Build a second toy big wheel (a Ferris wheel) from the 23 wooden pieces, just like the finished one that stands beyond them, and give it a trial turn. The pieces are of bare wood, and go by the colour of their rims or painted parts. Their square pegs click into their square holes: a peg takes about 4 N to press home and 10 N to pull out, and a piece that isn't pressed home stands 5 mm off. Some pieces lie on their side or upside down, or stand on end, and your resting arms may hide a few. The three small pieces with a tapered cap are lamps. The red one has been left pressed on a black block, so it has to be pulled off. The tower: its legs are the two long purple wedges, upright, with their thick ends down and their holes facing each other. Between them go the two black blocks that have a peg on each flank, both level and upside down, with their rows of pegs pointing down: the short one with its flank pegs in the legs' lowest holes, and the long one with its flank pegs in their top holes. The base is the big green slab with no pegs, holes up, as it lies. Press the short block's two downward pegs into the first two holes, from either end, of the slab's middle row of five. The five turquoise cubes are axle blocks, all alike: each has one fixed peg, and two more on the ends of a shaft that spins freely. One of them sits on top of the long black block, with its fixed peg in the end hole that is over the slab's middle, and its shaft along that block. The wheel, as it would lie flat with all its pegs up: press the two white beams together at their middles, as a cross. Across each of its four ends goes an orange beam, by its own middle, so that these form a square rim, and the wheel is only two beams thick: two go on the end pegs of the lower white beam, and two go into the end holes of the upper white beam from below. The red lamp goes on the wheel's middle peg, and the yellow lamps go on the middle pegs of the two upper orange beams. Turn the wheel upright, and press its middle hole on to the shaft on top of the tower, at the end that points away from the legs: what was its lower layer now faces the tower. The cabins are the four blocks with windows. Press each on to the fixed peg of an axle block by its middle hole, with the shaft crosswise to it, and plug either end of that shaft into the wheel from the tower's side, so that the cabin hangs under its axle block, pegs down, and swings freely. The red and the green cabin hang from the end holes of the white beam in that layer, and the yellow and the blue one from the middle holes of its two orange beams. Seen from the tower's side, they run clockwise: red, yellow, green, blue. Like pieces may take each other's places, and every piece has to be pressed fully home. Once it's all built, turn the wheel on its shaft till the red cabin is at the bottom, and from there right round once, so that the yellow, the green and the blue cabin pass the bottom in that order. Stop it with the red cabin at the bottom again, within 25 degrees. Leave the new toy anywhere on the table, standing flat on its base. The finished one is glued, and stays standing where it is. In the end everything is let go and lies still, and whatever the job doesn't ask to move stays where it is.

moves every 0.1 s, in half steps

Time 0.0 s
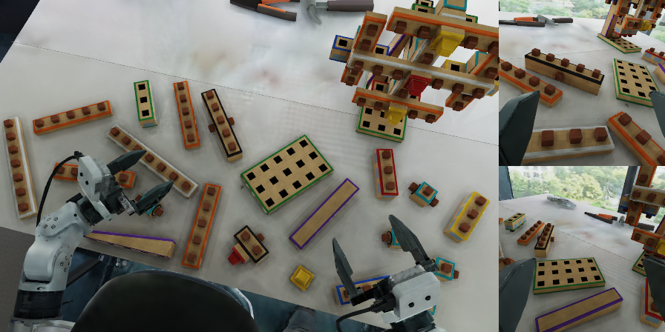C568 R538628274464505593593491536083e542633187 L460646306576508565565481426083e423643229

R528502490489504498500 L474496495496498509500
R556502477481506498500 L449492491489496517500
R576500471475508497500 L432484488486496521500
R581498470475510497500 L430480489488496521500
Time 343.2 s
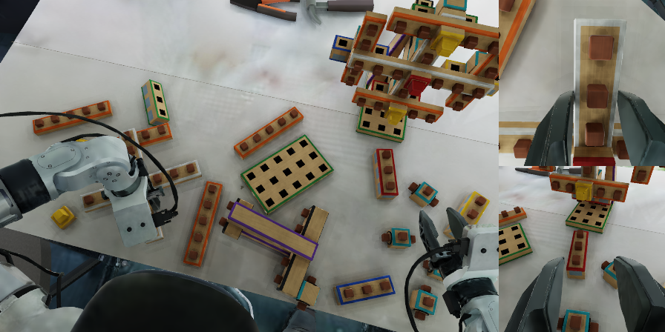C568 R570639283493531595600501507039e566589212 L455659287505599486407499463031e417599267

L526442505517462502490
L526444505517460502490
L524446505517458502490
L524450505515456505490
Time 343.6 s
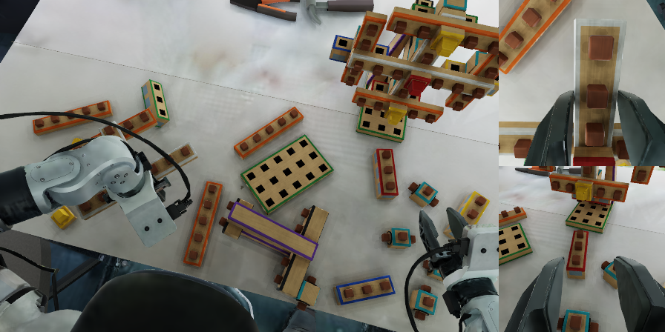C568 R570639283493531595600501507039e566589212 L459651287505600495416502446031e417596265

L524460505511456506490
L524468505508456507490
L521482503504456507490
L520490506500454510490e543482536
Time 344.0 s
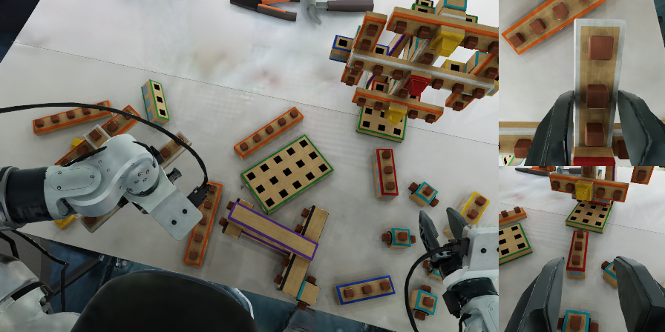C568 R570639283493531595600501507039e566589212 L465646288500600501434500425031e422594270

L519504504494456511490e549484536
L513516503488454513490
L511528504482454512490
L516526507484456510490
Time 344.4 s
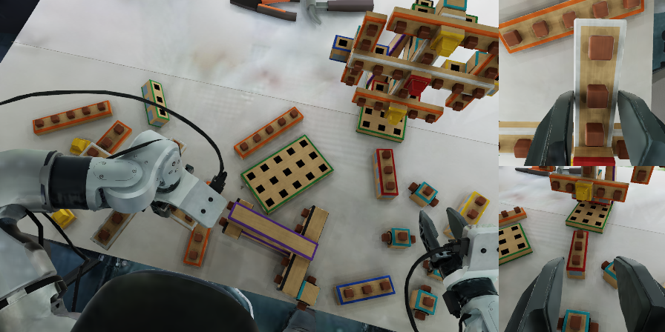C568 R570639283493531595600501507039e566589212 L469650288493599491454489412031e432594277

L518528506484456510490
L516524507486460509490e545504519
L510514508491470506490e531494512
L504510507495480503490
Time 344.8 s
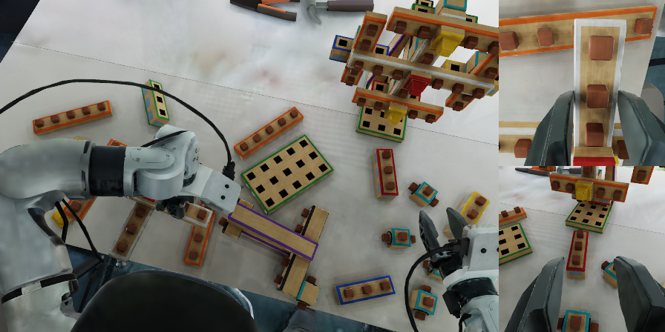C568 R570639283493531595600501507039e566589212 L471654288490598482472480406031e439596281

L503512505498488502490
L505512505498492500490
L503512505500494500490
L503510505500494500490
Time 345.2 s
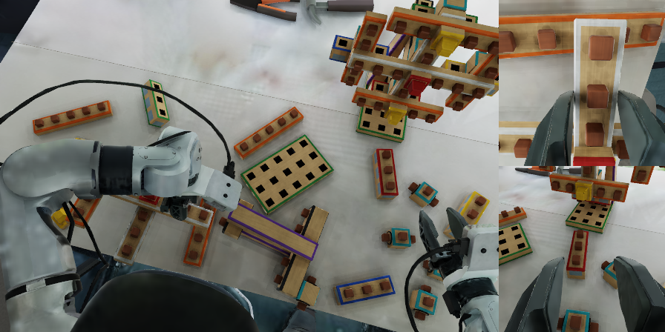C568 R570639283493531595600501507039e566589212 L471658288489597479478477405031e440598281

L505510505
L505506505500494500490
L503500505
L503496505
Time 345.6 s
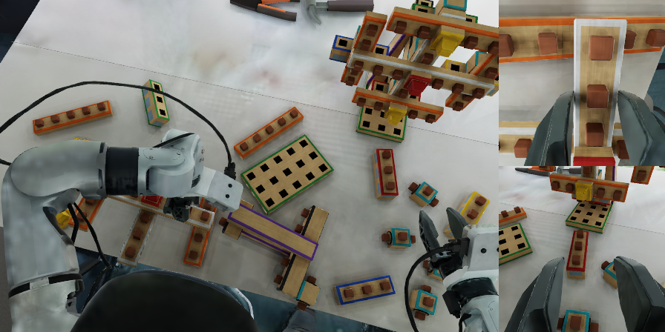C568 R570639283493531595600501507039e566589212 L472660288489597478480476405031e441600282

L503494505
L503494505
L503494505
L503494503
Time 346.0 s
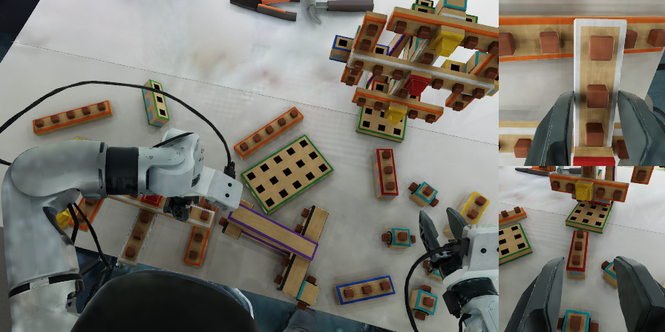C568 R570639283493531595600501507039e566589212 L472660289489597478481476405031e441600282

L503494503
L503496503
hold
hold
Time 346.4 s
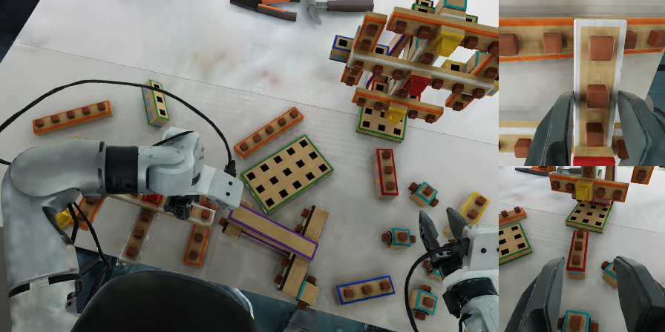C568 R570639283493531595600501507039e566589212 L472659289490597478481477405031e441599282

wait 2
L500500502
L501502504500496500490
L501506504
L502512502
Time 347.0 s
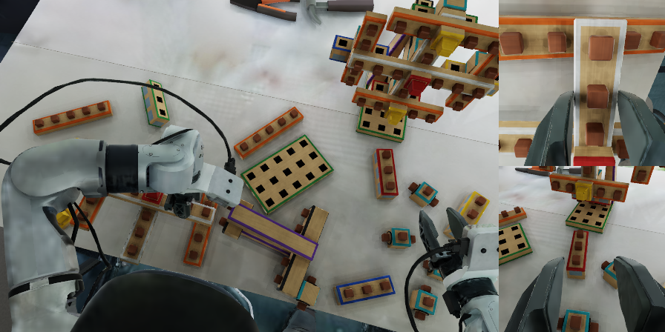C568 R570639283493531595600501507039e566589212 L472659290490597478482477404031e441600282

L502514498
L500514498
L497510497
L497506497
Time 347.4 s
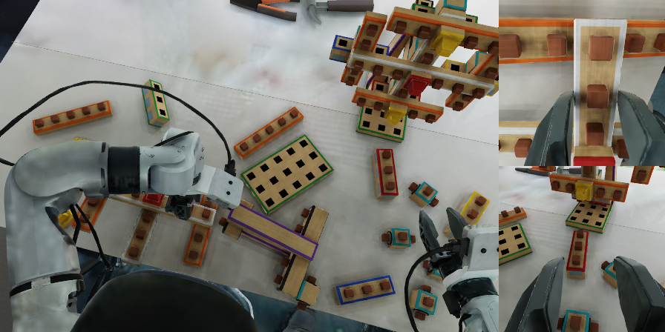C568 R570639283493531595600501507039e566589212 L472661290490597478483477404031e441601282

L495504495
L493504495
L490504494
L492506493
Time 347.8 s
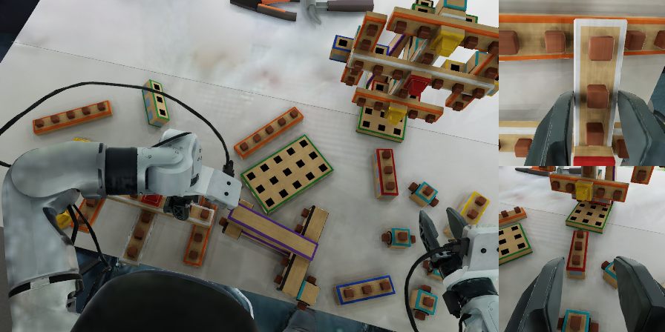C568 R570639283493531595600501507039e566589212 L471661289490597479483477404031e440601282

L492506493
L492504493
L493504495
L495504497
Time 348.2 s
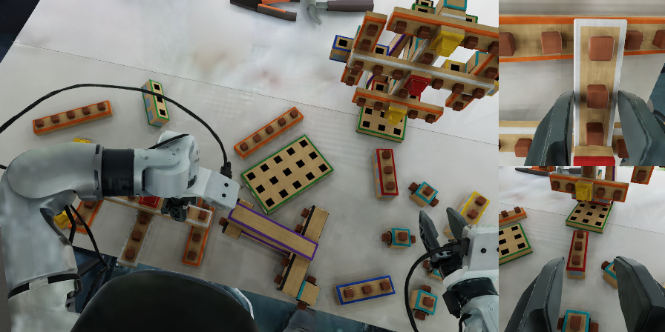C568 R570639283493531595600501507039e566589212 L471661289491597479483477404031e439601281

L497508497506500490490
L495512495512500481490
L497512495516502472490
L501508496518504471490
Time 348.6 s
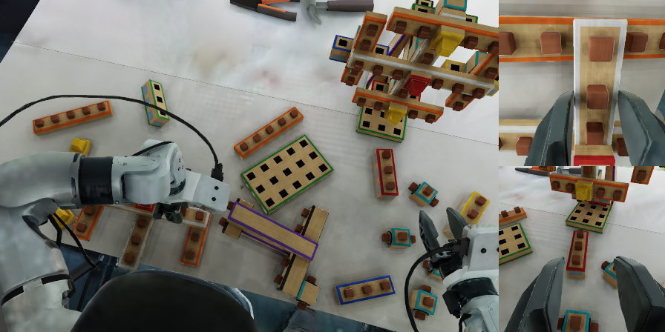C568 R570639283493531595600501507039e566589212 L469663288502599486482486403031e432603278

L503508495520504469490
L505508495520504469490
L512504497514504479490
L517500502506504490490
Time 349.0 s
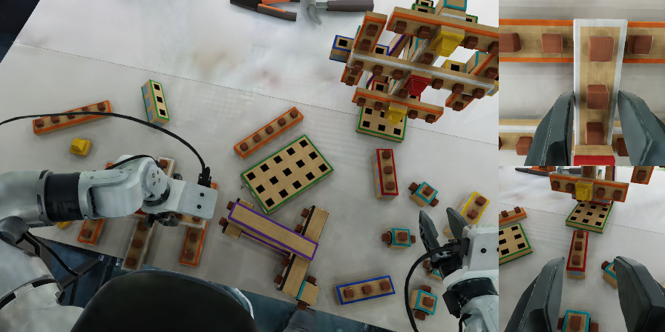C568 R570639283493531595600501507039e566589212 L469664288516599495481498402031e424605273

L515500501
L506502499
L502502498
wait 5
L500506498
